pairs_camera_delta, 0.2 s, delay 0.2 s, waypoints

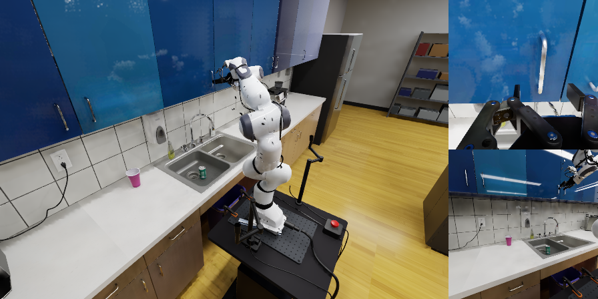R -50 -458 1388, -76 -8 65, 62 -40 67, 70. Camera 977, 0 -86 -51

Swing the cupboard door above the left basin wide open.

position x=-25 y=-9 z=+21 rotation rx=+0.1 ry=-0.4 rz=+0.4 grip=+1
